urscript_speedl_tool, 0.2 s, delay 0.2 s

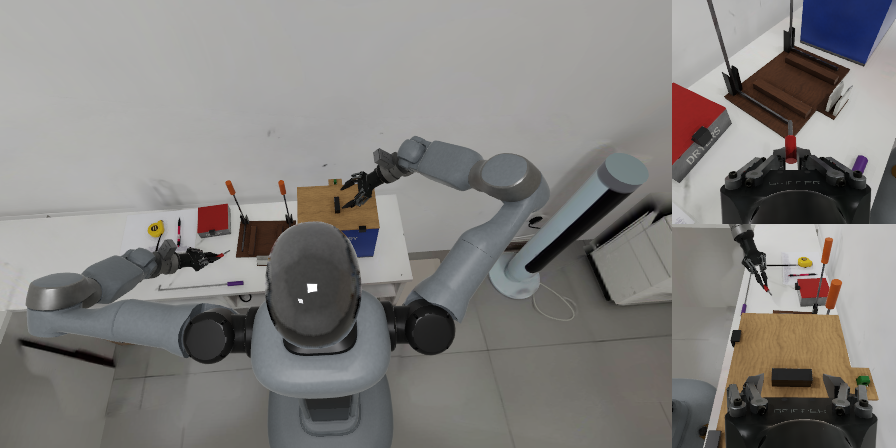R 22 1015 680, -71 71 -4, -7 -2 100, 71. L -450 1239 565, 56 71 42, 62 -2 -78, 13. Camera 1323, 0 87 50, 100 0 0

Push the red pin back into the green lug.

speedl(in_tool([-0.002, -0.001, 0.002, 0.00, 0.00, 0.02]), a=5) # right
rq_move(75) # right
speedl(in_tool([0.091, 0.016, 0.019, -0.16, 0.08, 0.13]), a=5) # left
rq_move(255) # left
